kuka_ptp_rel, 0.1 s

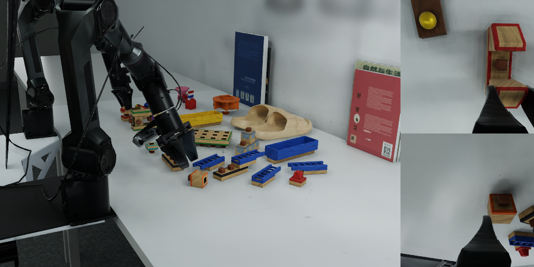R joints 35 88 -40 -35 53 -70, 245 -253 59, 31 -38 -87, 78 63 0, 47. L joints 8 85 -44 -3 37 4, 291 333 55, 26 2 -97, 7 -100 0, 31. Camera -200 -1169 451, 44 84 -30, 89 -46 1

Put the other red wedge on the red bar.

R: GRIP(47.7)
L: PTP_REL {A1 -0.09, A2 0.28, A3 0.18, A4 0.26, A5 -0.33, A6 -0.26}
L: GRIP(0.0)
